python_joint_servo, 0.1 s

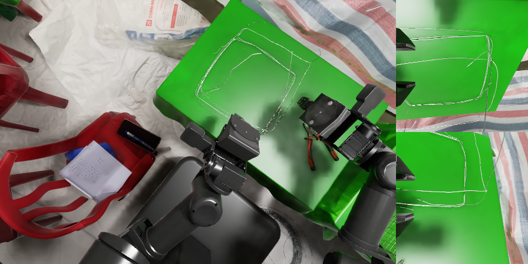R joints -29 -3 12 -76 -75 70 -40, 547 -6 123, 39 47 -79, 7 -87 -49, 41. L joints 25 1 -21 -129 64 -14 70, 378 164 139, 65 18 -74, 76 -14 64, 41. Camera 237 200 872, 9 6 -99, 51 -86 0
right.servo_j([-0.510, -0.045, 0.213, -1.322, -1.315, 1.215, -0.706])
right.gripper.move(0.041)
left.servo_j([0.431, 0.021, -0.375, -2.260, 1.116, -0.237, 1.223])
left.gripper.move(0.041)

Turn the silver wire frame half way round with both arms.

right.servo_j([-0.561, -0.037, 0.232, -1.236, -1.311, 1.201, -0.685])
right.gripper.move(0.040)
left.servo_j([0.406, 0.027, -0.410, -2.233, 1.120, -0.325, 1.244])
left.gripper.move(0.040)
